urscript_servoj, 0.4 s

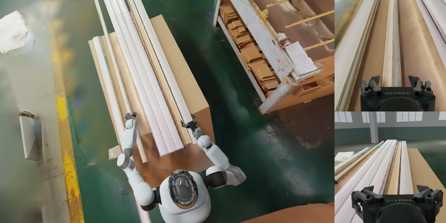R joints -75 55 20 126 39 -35 18, 535 -209 243, 94 17 -31, 18 -98 0, 102. L joints 13 -67 31 -37 -74 27 -19, 813 275 13, 71 6 -71, 8 -100 0, 71. Camera -1 15 1750, 38 -5 -92, -28 -96 -6
servoj([-1.3062, 0.9641, 0.3562, 2.1958, 0.6748, -0.6027, 0.3086]) # right
rq_move(0) # right
servoj([0.2242, -1.1699, 0.5397, -0.6541, -1.2915, 0.4627, -0.3361]) # left
rq_move(76) # left

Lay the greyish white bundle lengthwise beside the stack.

servoj([0.2485, -1.1037, 0.5143, -0.7991, -1.3231, 0.5040, -0.4143]) # left
rq_move(75) # left
